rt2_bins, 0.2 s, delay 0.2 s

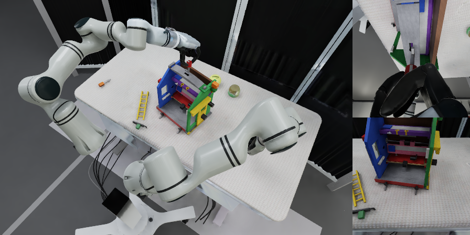R 413 -287 164, 55 82 -16, 15 -28 -95, 29, tips -17 96 111, -32 121 134, -29 87 77, -41 86 60, -60 81 54. L 462 7 329, -19 -44 -88, 97 -25 -9, 21, tips 16 95 109, 41 113 137, 36 84 80, 48 85 63, 64 81 53. Camera -136 -338 976, 46 31 -83, 57 -82 0

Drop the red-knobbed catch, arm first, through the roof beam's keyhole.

0 128 128 128 128 128 128 172 128 128 128 128 128 128 128 128 128 128 128 128 128 128 128 127 128 126 128 128 128 255 128 128 128 128 128 128 128 128 128 128 128 128 128 128 128
